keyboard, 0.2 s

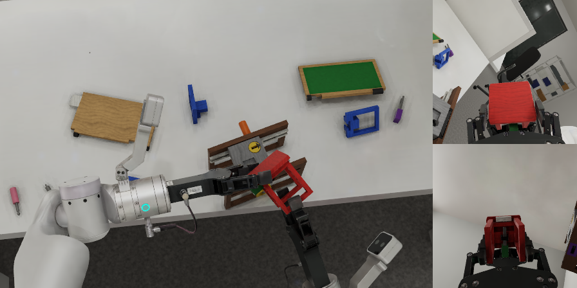R 113 887 275, -34 -51 79, -17 86 48, 54. L 59 857 311, 97 5 23, 16 -86 -48, 70. Camera 1060, 0 92 39, 100 0 0

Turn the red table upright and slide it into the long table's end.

R> x41 L> d5 w1
